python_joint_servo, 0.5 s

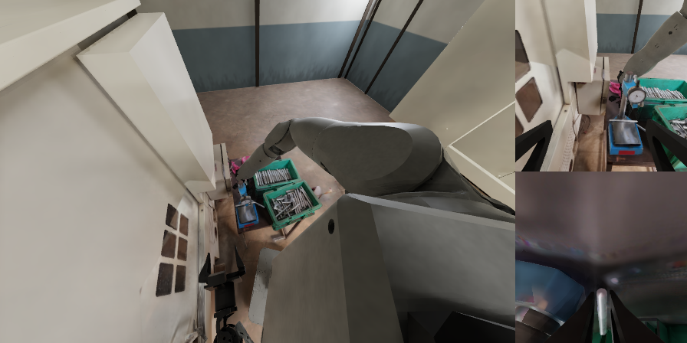R joints -35 -55 92 55 -109 -50 6, 336 -470 16, -24 33 -91, -28 -92 -26, 15. L joints -26 23 -28 -127 1 13 29, 302 -76 417, 43 -88 -17, -90 -44 1, 89. Torso joints -46. Base. Head -77 55. Camera 172 -47 986, 13 -56 -82, -98 -22 0
right.servo_j([-0.605, -0.966, 1.610, 0.967, -1.900, -0.873, 0.101])
right.gripper.move(0.015)
left.servo_j([-0.447, 0.404, -0.496, -2.222, 0.022, 0.221, 0.499])
left.gripper.move(0.089)
torso.move(-0.046)
base.move(0.000, 0.000, 0.000)
head.move(-1.352, 0.954)

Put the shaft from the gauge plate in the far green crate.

right.servo_j([-0.604, -0.960, 1.614, 0.954, -1.892, -0.888, 0.127])
